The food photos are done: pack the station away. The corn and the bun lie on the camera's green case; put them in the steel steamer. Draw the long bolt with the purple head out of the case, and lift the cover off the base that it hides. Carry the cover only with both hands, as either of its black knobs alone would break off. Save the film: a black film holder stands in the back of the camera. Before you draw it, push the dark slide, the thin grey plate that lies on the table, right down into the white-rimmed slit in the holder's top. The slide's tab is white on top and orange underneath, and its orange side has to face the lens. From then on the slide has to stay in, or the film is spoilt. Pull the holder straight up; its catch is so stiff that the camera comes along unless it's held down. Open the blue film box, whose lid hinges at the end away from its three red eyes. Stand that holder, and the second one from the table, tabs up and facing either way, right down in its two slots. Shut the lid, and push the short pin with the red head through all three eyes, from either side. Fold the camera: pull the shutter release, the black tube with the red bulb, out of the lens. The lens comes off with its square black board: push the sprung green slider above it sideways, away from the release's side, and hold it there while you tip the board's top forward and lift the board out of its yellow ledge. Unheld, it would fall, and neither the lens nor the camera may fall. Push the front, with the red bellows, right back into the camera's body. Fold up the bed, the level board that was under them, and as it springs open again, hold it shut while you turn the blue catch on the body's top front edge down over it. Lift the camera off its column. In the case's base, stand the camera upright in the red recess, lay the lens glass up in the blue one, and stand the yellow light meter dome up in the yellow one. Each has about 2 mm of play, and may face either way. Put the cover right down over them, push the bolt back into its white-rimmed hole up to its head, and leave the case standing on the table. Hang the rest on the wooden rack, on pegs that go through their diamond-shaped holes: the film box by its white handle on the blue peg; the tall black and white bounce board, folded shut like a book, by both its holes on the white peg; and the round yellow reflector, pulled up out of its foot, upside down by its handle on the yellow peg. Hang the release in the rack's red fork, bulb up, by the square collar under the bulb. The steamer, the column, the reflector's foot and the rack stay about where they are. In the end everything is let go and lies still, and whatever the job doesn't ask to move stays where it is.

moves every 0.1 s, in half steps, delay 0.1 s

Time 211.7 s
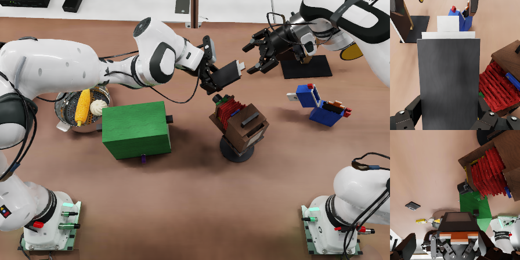C565 R543686397429571495508500400090e617604288 L526704390566575503507498400076e398614317

L531508537506500490490
L527506533504498490490
L523504531504498490490
L521502529504498490490
L521502529504498490490
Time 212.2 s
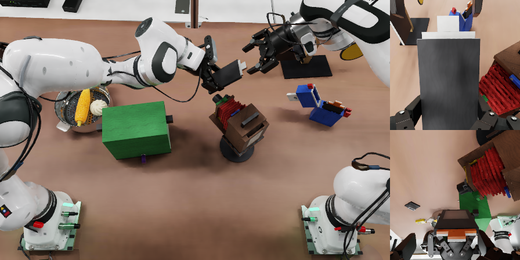C565 R543686396429571494508500400090e617604288 L527705391567574503506499400076e399615319

L519504525502498494490
L515506518
L510502510
L504498502
L500496498
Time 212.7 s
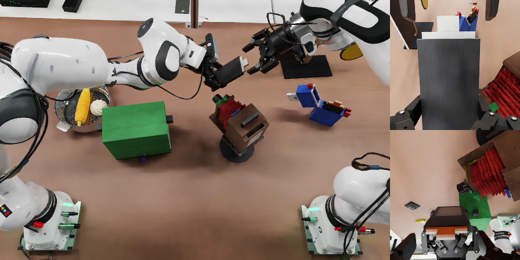C565 R543686396429571494508500400090e617604288 L530706395570572505508499400076e401617321

L496496496
L496496496
L496498496
L496498496
L496498496
L496498496
L496498496
L496498496
L496498496
L496498496
L496498496
L496500496
L496502494
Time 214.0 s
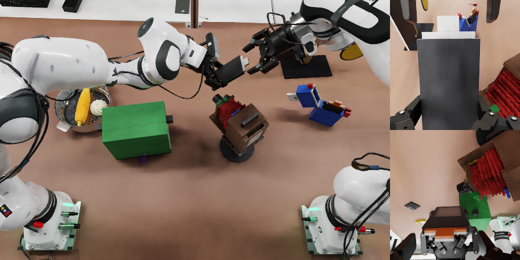C565 R543686396430571495508500400090e617604288 L530705395570571505507500400076e401617321

L494502494
L494502494
L496502496
L498502498
L498500498
hold
